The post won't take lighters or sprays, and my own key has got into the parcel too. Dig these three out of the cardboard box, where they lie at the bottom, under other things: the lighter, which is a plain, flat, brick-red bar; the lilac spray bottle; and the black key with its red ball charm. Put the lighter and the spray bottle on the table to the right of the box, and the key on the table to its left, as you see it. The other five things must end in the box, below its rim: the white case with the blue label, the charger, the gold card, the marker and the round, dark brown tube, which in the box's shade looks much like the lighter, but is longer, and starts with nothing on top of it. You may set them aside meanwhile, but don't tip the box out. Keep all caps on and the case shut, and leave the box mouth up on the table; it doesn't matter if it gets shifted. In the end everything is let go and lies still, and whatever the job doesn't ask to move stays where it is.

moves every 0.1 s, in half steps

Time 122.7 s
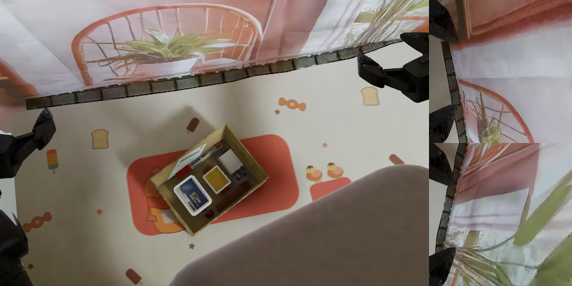C575 R578698354464557573590502543092e589658223 L412697323504557582600500495093e453659199

R465510472494498495500
R428522441487496492500
R397530420483492492494e507494460
R395530417481492490494e516494468
R391532413481488488491
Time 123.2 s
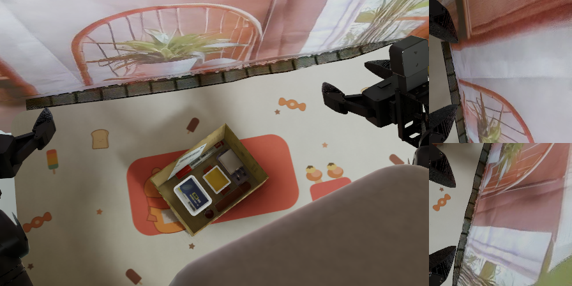C575 R559704339467569564589500546088e589657217 L412697323504557582600500495093e453659199

R389528415483488488494
R391530415481492490493
R389530415481492490495e482504502
R387526416483490490494e477504509
R389524419483488490495
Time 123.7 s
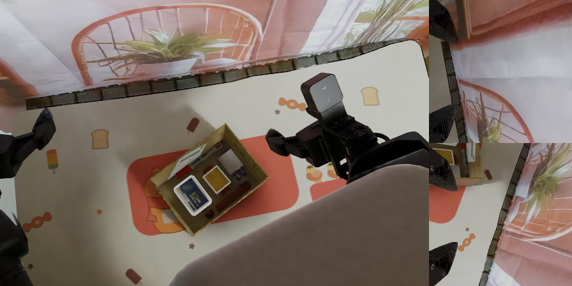C575 R533713317472583549585499552079e583658216 L412697323504557582600500495093e453659199

R388524421483490490494
R388526421483492490495
R389526419483492490494
R391526417481490492495
R412524429483492490495
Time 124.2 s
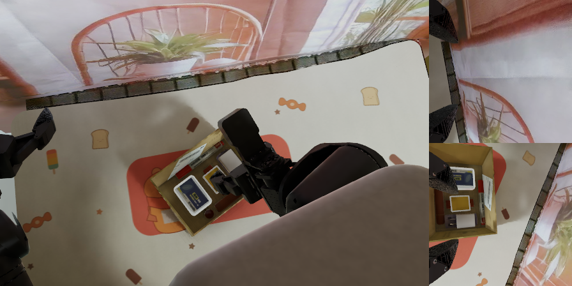C575 R508719297476590535582500557071e572659221 L412697323504557582600500495093e453659199

R415524432481492488500
R438518448487494490500e491500561
R458512465491496493500e493500545
R478510479494498495500
R483506488496500498500
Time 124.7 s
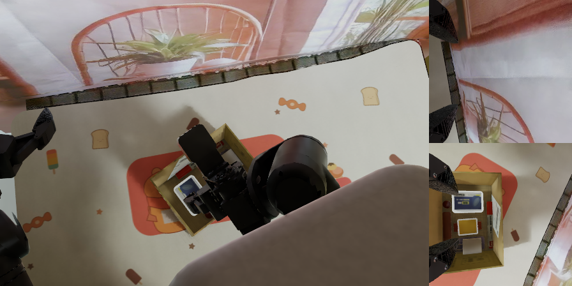C575 R497723288480594527580500559069e570659231 L412697323504557582600500495093e453659199

R485502490
R494502499
hold
hold
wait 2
R494522501490498503500
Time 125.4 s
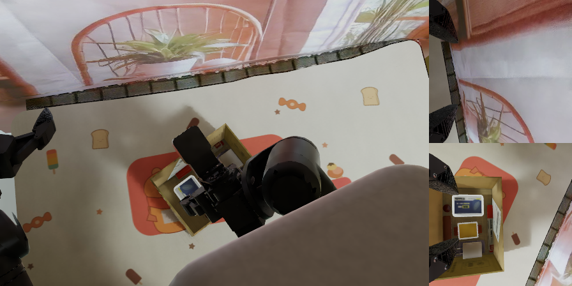C575 R495724287480595524580502560069e570659233 L412697323504557582600500495093e453659199

R488546503481496506500
R487564511475498507500
R483572510471498511500e516484590
R489556511477498507500e519482583
R503542512486498500500
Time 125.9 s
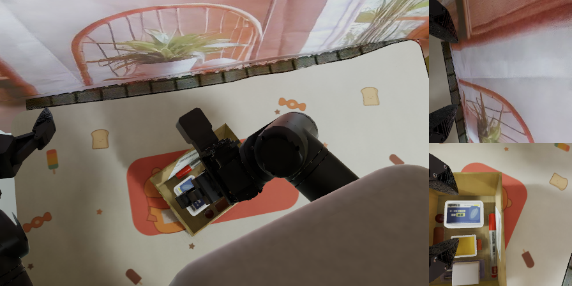C575 R491738288472596503578521559069e572656248 L412697323504557582600500495093e453659199

R496518504494498501500
R500506502
hold
hold
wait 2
R494520497490498499500
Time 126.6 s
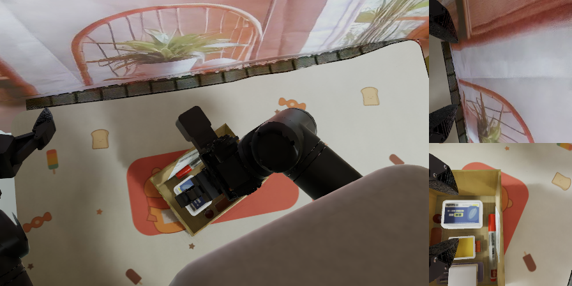C575 R490741288471596500577523559069e571655252 L412697323504557582600500495093e453659199

R489540493480494498500
R491544495482496496500
R492540497486496496500e476472554
R493534493492498499500e487480541
R502528500
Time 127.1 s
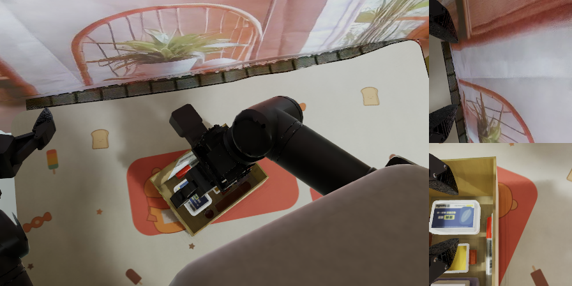C575 R487750286472595488576530558069e565650263 L412697323504557582600500495093e453659199

R500520496
R498514496
R496504498500500500494
R498500498500500500494e505494513
R498500498500500500488e508492517
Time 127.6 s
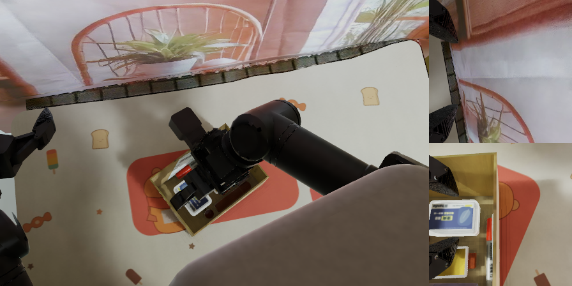C575 R487752286472595488576530558063e565649264 L412697323504557582600500495093e453659199

R506502501500498498488
R504502498500498498488
R500500498500500500488
R504478500504502500494
R511454507508502501494
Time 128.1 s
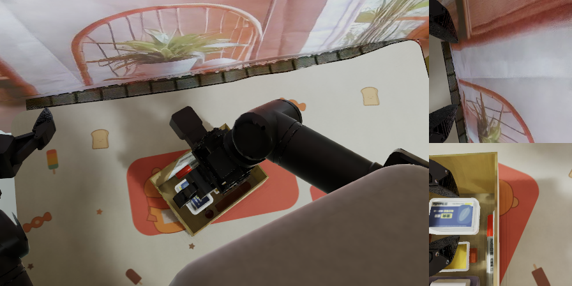C575 R488749287473596491576527559059e568649264 L412697323504557582600500495093e453659199

R509450507508502503494e551506498
R507456507508502503504e546502501
R506476501
R498492496
R499500494
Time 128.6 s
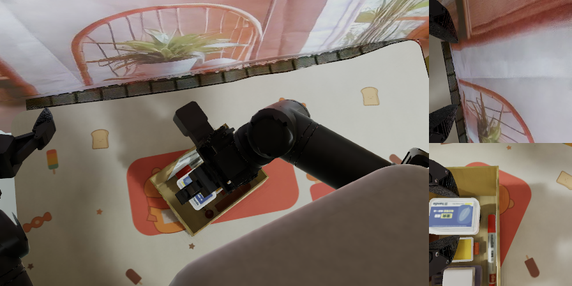C575 R490742288472596495577525559059e574650263 L412697323504557582600500495093e453659199

hold
hold
hold
hold
hold
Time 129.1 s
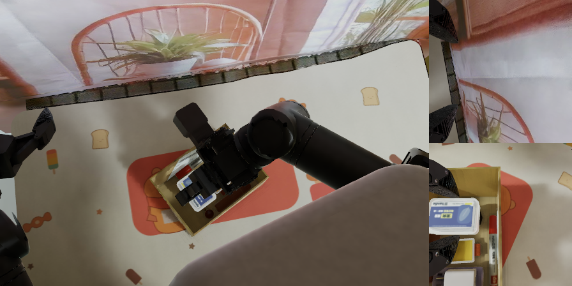C575 R490742287472596495577526559059e575651263 L412697323504557582600500495093e453659199

hold
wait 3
R504470504510502503500
R509442509517504506500
R519410512525506509500 L534514484492490497493e508498479
R530392520531508510500 L568528468485482494493e534500470
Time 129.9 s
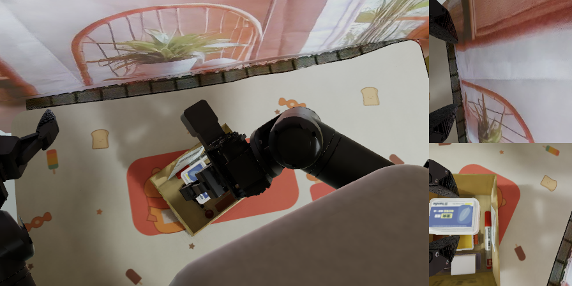C575 R493729291469594511578519560059e585652259 L415699321500561580600499501090e455659197

R562422535524508505500 L606538456481480492485
R595464547514506500500 L614540455481476490488
R619490564511506493500 L622542454481474488483e534494464
R618494562509506493500 L614542451479474490488
R616496562509506493500 L615544447477476491483
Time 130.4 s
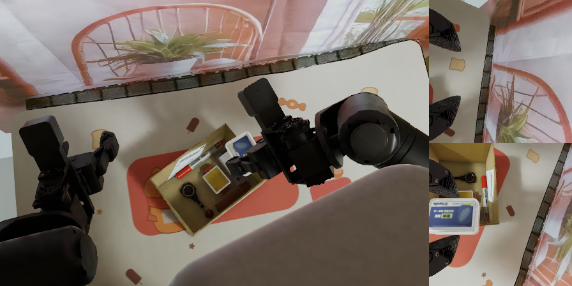C575 R518721305472593524581510557059e605647256 L441710308487575565596493527068e466658190

R616498562509506493500 L615544447477476491488
R602498554507506493500 L615546447477474489483
R589498549507504495500e541476491 L615550445477474489488
R557498531e525488491 L615552445477476489483
R537500514500502498500 L617550445477476489488
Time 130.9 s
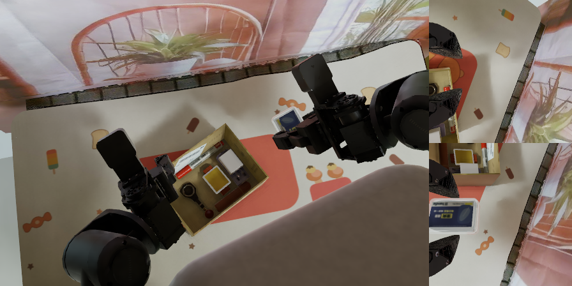C575 R539720317476592530584504554059e617640256 L468721295479587545585493552046e469657187

R514502504 L619550445477476489483
R506502499 L619550447477476489488e504504519
L598562455479482490487e499506528
L575574460479490492492
L538570470483496494495
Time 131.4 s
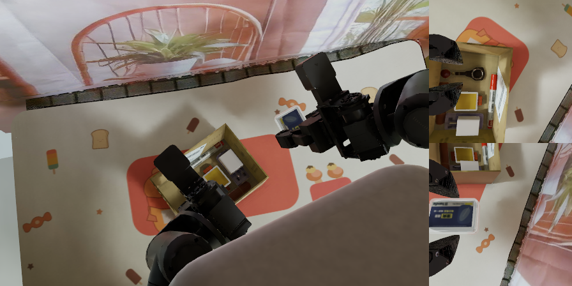C575 R540720317477593530584504554059e618640256 L491736283481595524574498567028e470658191

L520558484489500495500e481506526
L503532494494498497500e478506518
L494510499
hold
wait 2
L500522502496502498494
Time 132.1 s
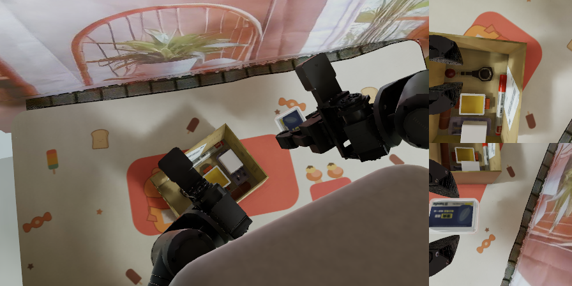C575 R541720317477593529584504554059e618640255 L493742282484597519574499568026e468659195

L500544502493504495494
L496552504492504497491
L495550506492502497494e469504541
L500538504e464504536
L489528505
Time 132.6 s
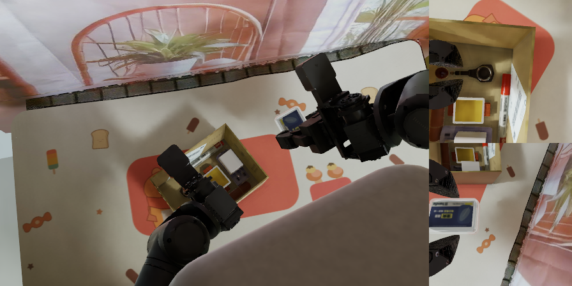C575 R541720317477593529584504554059e618640255 L492753283487598514575500566017e464660203

L498520500
L500516498
L500508500500500500494e472500515
L502502500500500500494e466500516
L496500502502502502492
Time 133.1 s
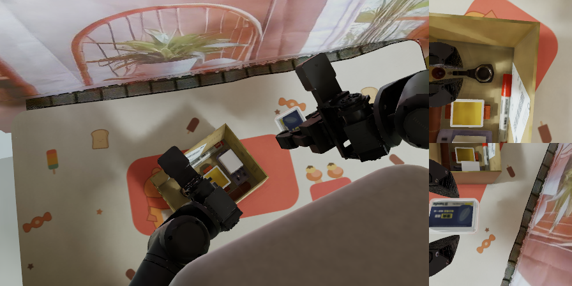C575 R541720317477593529584504554059e618640255 L492756283487598514575500566011e459660206

L500500500500502500493
L500500500500500500494
L500500500500500500495e479498512
L500476500502500500495e471498505
L496456502506502505495
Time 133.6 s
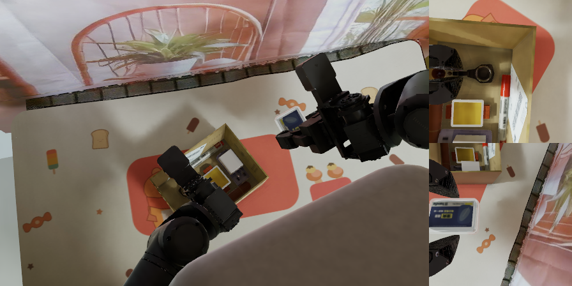C575 R541720317477593529584504554059e618640255 L492753283486598516575501566008e456659206

L504450500506500503504
L506456497
L504476498
L504492498
L503502494e488498503
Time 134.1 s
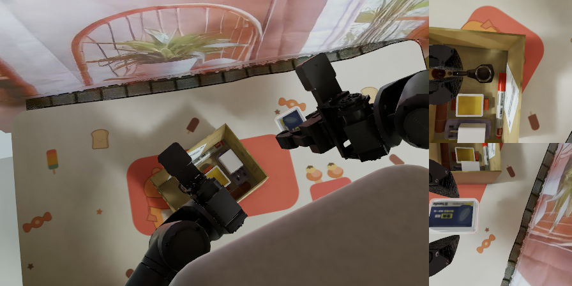C575 R541720317477593529584504554059e618640255 L492746283485597518575500566008e455659204

L502500496
hold
hold
hold
hold
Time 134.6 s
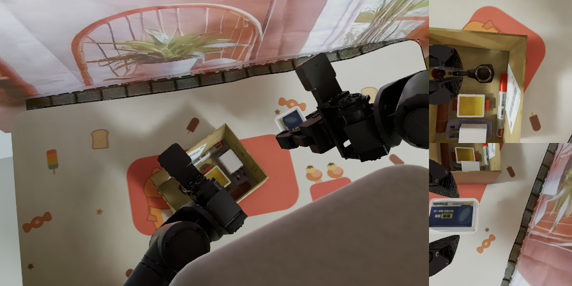C575 R541720317477593529584504554059e618640255 L492746283485597517575500566008e454659205

hold
hold
hold
L498472502506500503500
L496444504509500505500
R466500482 L489412505511504505500
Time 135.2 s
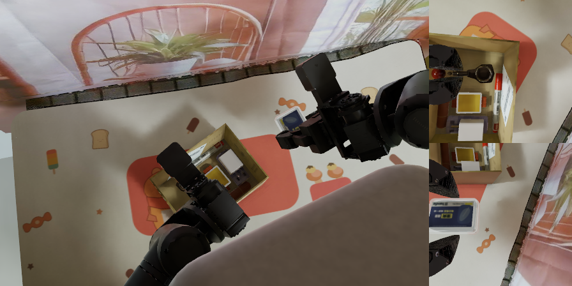C575 R540720317478593530584503554059e616641255 L491738283482596521575499566008e450658203

R432502464498498502500 L479392506513506508500
R389504437491494507500 L436424501509518509500
R381504434491492507500 L399464488501528508500
R375500433493492509500 L363490484497530510500
R377500435493494507500e414542482 L365494486497532510500e392446475
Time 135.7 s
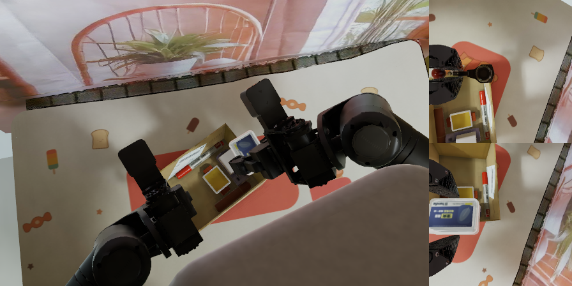C575 R514721303472593524581509558059e601649254 L471725282482594528588502548008e431652200

R377506433491494507500e405538483 L373522483495530507500e410446479
R377512431489494507500 L385546483492526501500
R412556445476492497500 L420586481485514494500
R436596458463490492500 L453614487483504488500
R468614482463492488500 L485610490487502488500
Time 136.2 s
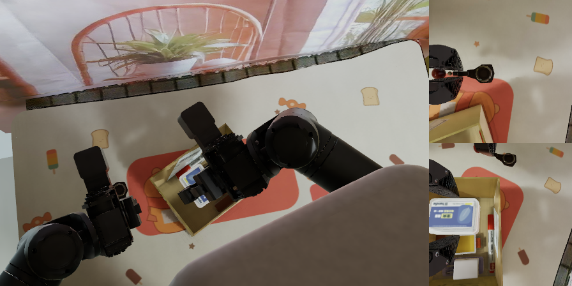C575 R491735288471596501577522560059e578653257 L452743278492597522594500533008e418644200

R479614488467494488500 L491596491491500495500
R491588495483496492500 L500568496494500497500e532524516
R492560499 L502548498e529520509
R492536497 L504524500500498500515
R494522495e488490515 L502508498500498500515
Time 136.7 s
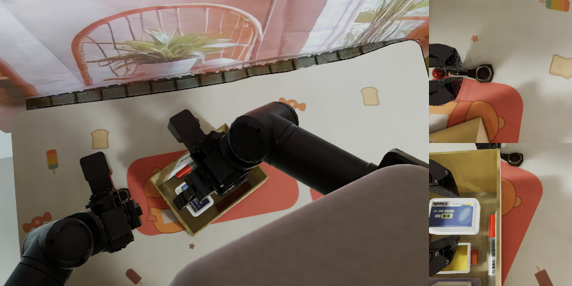C575 R488753285475596490577526559059e565649265 L451756278493598519594500533014e423648203

R496508504500500500514e498488518 L504502498500500500512
R502502504500500498507 L504502496498500500505
R499500506 L503476494
L503452494
R503474506 L470426503503506506511
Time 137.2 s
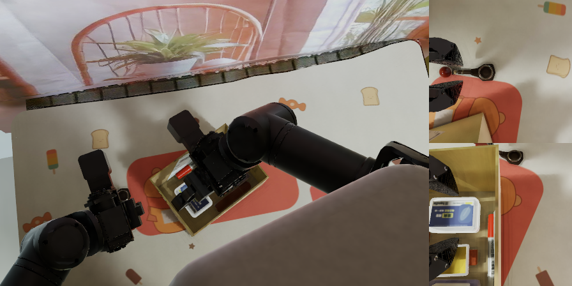C575 R488753286476596490577526559066e565647267 L451749277493598518594501533023e420646202

R507450511502498500500 L445412506507510513511
R511456513508476499500e522482533 L422406511510514517522
R513470508512454497500e506468549 L418408513510516519516
R517480514517444494500 L418416511508514521522
R514486518517446494500 L428422512508514517515
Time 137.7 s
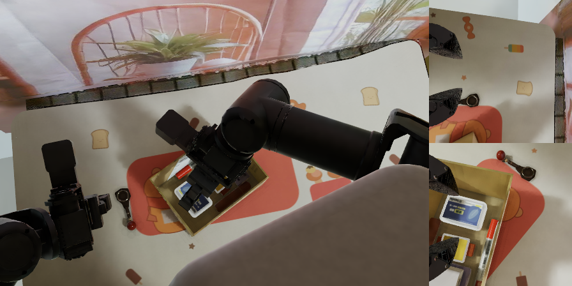C575 R491745288481598491555519581066e568642275 L433727280481594527597513522050e407635198

R513492514517446494500 L451446506505510511513e473468489
R509492511517446496500 L468466502503506508507e487482490
R511494509517444496500 L488486499
R513494512519444494500 L494496499
R513494514519446494495
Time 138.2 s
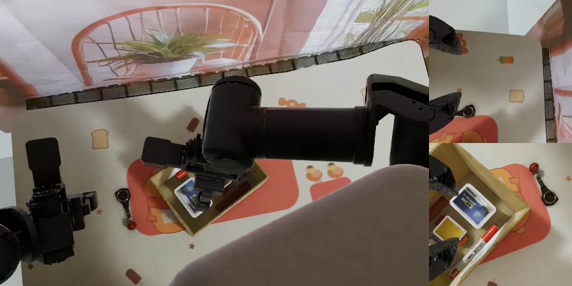C575 R494743290488599497511504599066e565634283 L427721281478593530597517518060e404630197

R511494511517446494495
R511496511517444494495
R511496511517444496500
R513494510517446496500e498472520
R513494512517446494500e498476516
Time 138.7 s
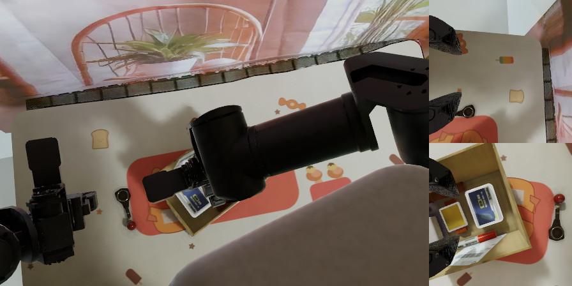C575 R497742292491599506462491592061e563626290 L427721281477593530597517518060e404630197

R511496505515446494500
R511496507517446494500
R507496507510468497500
R506500505502490498500e504498502
R502500504e506506499
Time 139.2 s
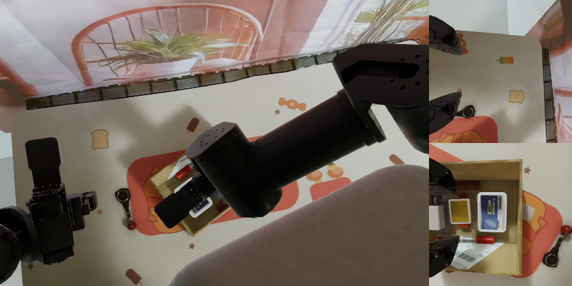C575 R498741293491599512437485576061e561621292 L427721281477593530597518518060e404630197

R500500500
hold
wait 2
R500520498493498493500
R502542496483498486500
R502548500485498488500
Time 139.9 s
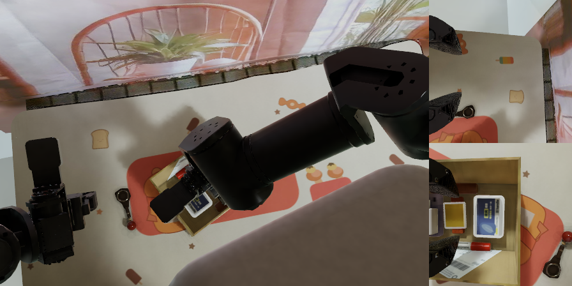C575 R498746292497600504436495577061e558622291 L427721281477593530597518518060e404630197

R504544504489498491500e485536472
R504536500495498493500e499538474
R501528492
R497518492
R498514498
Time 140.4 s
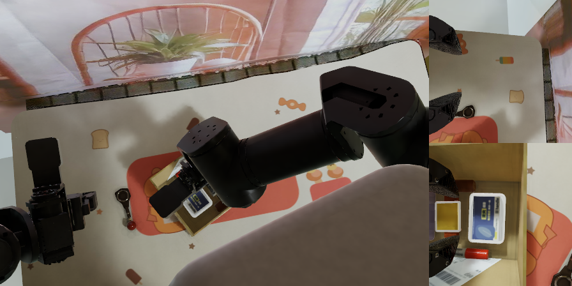C575 R499753293500600501435500576061e556628286 L427721281477593530597518518060e404630197

R500508500500500500494e511520489
R498502496498500500494e515518490
R501502494498502502488
R500500496500502502488
R500500498500500500488
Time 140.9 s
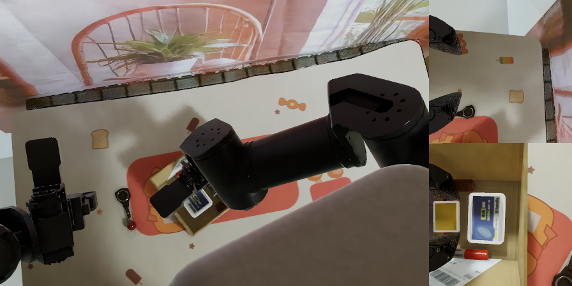C575 R499754293500600500436500577051e559631285 L427721281477593530597518518060e404630197

R498500498500500500488
R498478500504500502494e526506503
R500456500507500507494e543500511
R497452494507500509494
R496454500507498507504
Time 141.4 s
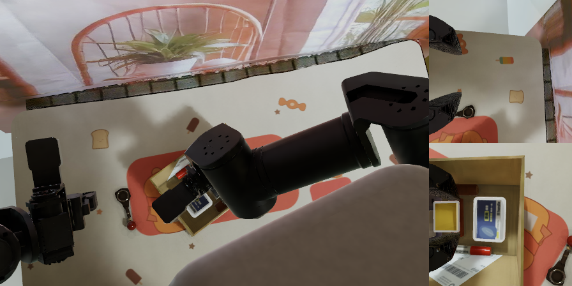C575 R499747292497600505436494576051e564631286 L427721281477593530597518518060e404630197

R496470504506500505500
R497488506e510502499
R500498504
R502500500
hold
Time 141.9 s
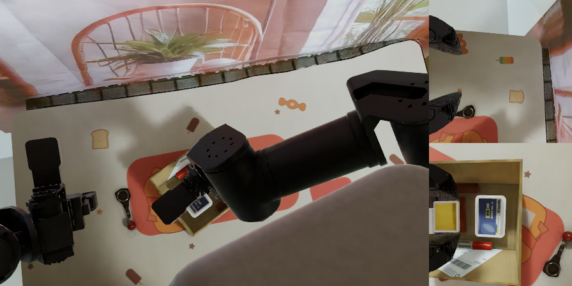C575 R499744293495600507436492576051e566630287 L427721281477593530597518518060e404630197

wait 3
R480492486492502503500
R457482471485504508500
R433486456479506512500
R426494445474506513500
R452516462485504508500e483530470
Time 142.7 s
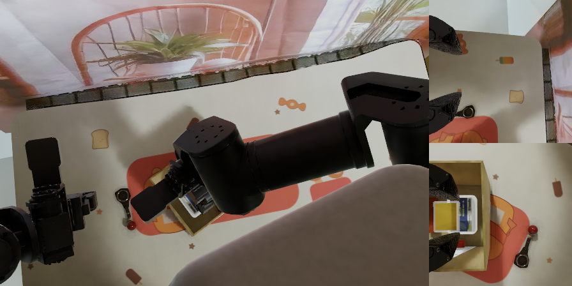C575 R486742285487599493439498579051e563632285 L427721281477593530597518518060e404630197

R483536486e488532468
R497538488
R495522491
R496510498500500500514
R498504498500500500508
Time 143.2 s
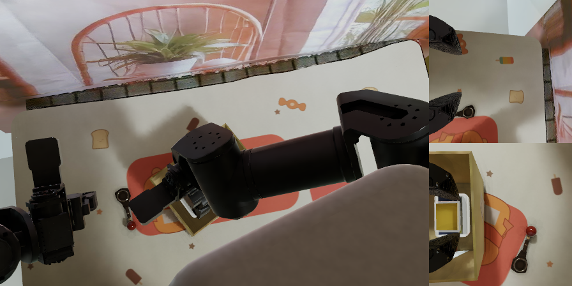C575 R485748283487599491440500580056e561636281 L427721281477593530597518518060e404630197

R498500498500498500505
R496500498e505510491
R500476500e516504500
R504454498
R525448527506500503500
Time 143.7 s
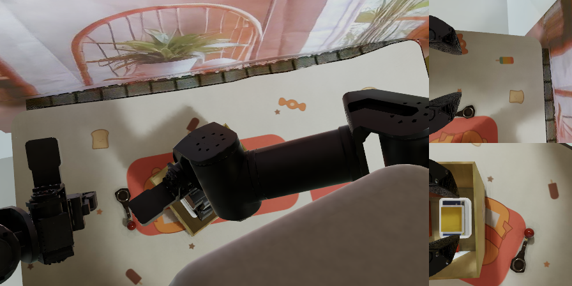C575 R487742283487599491439500580059e565635282 L427721281477593530597518518060e404630197

R544454551511500505500
R565470566514502504500
R566478570514502502500
R567482568514500502494
R567482566514500504494e574484505
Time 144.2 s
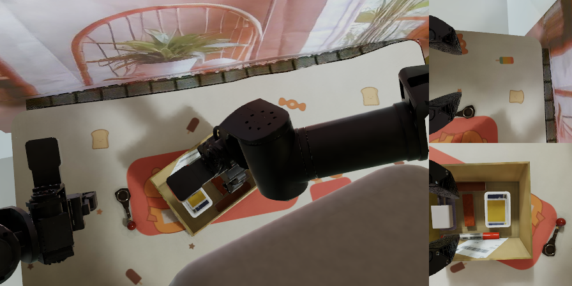C575 R502736298484599502441489580056e581630287 L427721281477593530597518518060e404630197

R551486548510500503494e557490498
R533492530506500501500
R509494511
R503496510
R499498506
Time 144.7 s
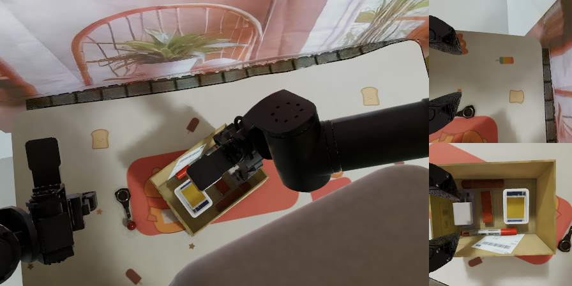C575 R508734303484599505441486580052e589628287 L427721281477593530597518518060e404630197

R499498506
R499498506
R499498506
hold
hold
hold
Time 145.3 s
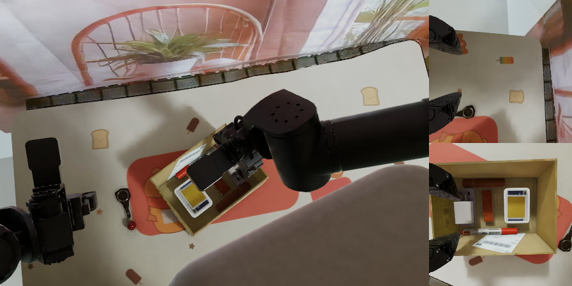C575 R508734304484599506441486579052e588629287 L427721281477593530597518518060e404630197

R498520498491500495500
R494540495481498490500
R494546497483498490500
R496542502487500492500
R500536496493500495500
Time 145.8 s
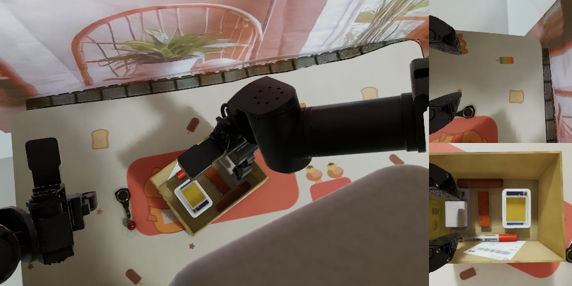C575 R507743304490599494439499579052e580630287 L427721281477593530597518518060e404630197

R499528494
R499520492
R499516494
R499510494500500500494
R499504494500500500494
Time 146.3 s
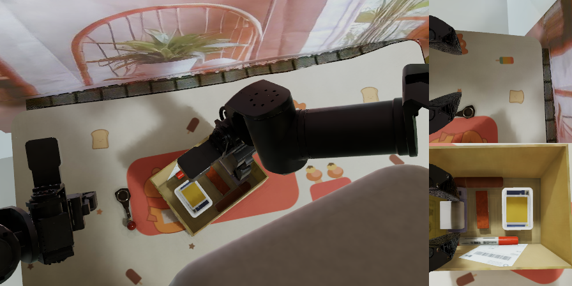C575 R507747303491599493439500579050e578632286 L427721281477593530597518518060e404630197

R498502496500500500488
R498502496500500500488
R500502496500500500488
R500502496500500500494
R502480498504500502494
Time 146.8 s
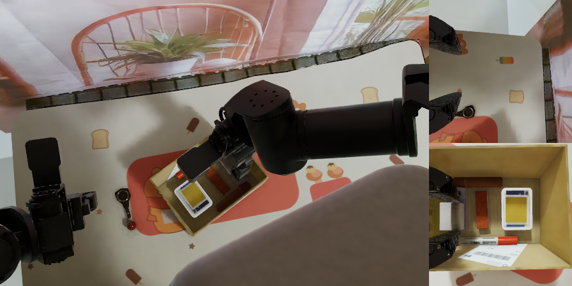C575 R507746303490599494439499579045e579632286 L427721281477593530597518518060e404630197

R504456500507502505494e542496501
R503448506509502507504e544492501
R500452504507502507500
R500474500
R497488506
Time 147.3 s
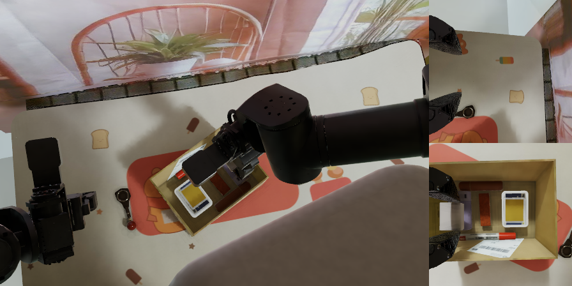C575 R508737303487599499440493580045e586630287 L427721281477593530597518518060e404630197

R501496506
R501496506
R499496506
R500498504
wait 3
R478498483
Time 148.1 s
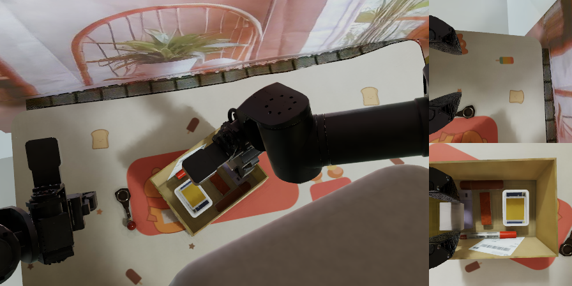C575 R508737303487599500441492580045e584630286 L427721281477593530597518518060e404630197

R456496463496502498500
R425496431492504497500
R413496417490506497500
R415508418490504499500
R426520429490504499500
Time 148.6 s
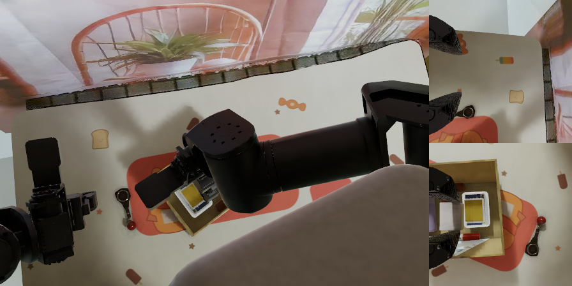C575 R489736289489599495444498583045e569635283 L427721281477593530597518518060e404630197

R463536457494504497500
R484542478
R501536492e491522475
R499524490e494518479
R497512488498500500514
